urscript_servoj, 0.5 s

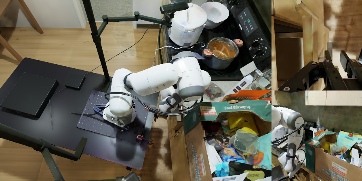R joints 11 51 12 -135 -121 149 39, 318 151 281, 27 -21 -94, -95 -20 -23, 23. Camera 161 -354 1513, -12 47 -88, 97 24 0
servoj([0.1970, 0.8911, 0.2164, -2.3540, -2.1087, 2.6002, 0.6883])
rq_move(188)

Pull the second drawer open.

servoj([0.1987, 0.8045, 0.2350, -2.3748, -2.1331, 2.6051, 0.7050])
rq_move(190)
